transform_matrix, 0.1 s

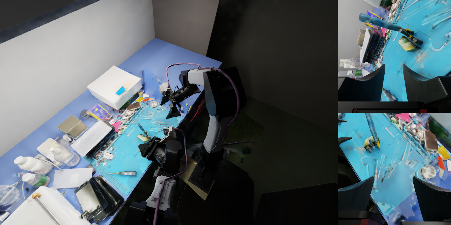R 307 -333 85, 54 70 -47, 79 -61 0, 86. L 283 -130 59, 90 -29 -32, -42 -46 -78, 40. Camera 56 9 703, 30 -46 -83, -84 -54 0
right matrix: 0.289 0.791 0.539 0.307 0.375 -0.612 0.697 -0.333 0.881 0.001 -0.474 0.085; gripper: 0.086
left matrix: -0.080 -0.425 0.902 0.283 -0.841 -0.457 -0.290 -0.130 0.536 -0.781 -0.321 0.059; gripper: 0.040

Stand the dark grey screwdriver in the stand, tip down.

right matrix: 0.289 0.791 0.539 0.307 0.375 -0.612 0.697 -0.333 0.881 0.001 -0.473 0.086; gripper: 0.087
left matrix: -0.078 -0.410 0.909 0.286 -0.846 -0.455 -0.278 -0.120 0.527 -0.790 -0.312 0.070
